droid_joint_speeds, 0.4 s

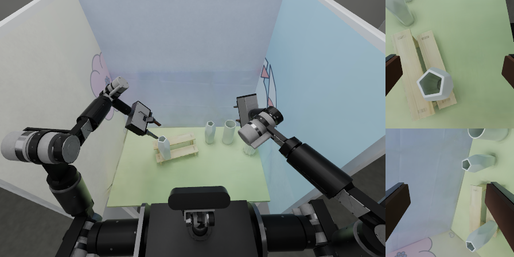R joints 88 97 119 90 166 -43 -64, 436 -185 542, 70 11 -70, -69 -15 -71, 54. L joints -77 97 88 -90 139 78 102, 471 200 397, 1 -57 -82, -100 8 -6, 74. Camera -114 5 1130, 63 1 -78, -2 -100 -3

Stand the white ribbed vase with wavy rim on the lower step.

[0.00, 0.00, 0.00, 0.00, 0.00, 0.00, 0.00, 0.00, 0.00, 0.00, 0.00, 0.00, 0.00, 0.00, 0.00, 0.00]
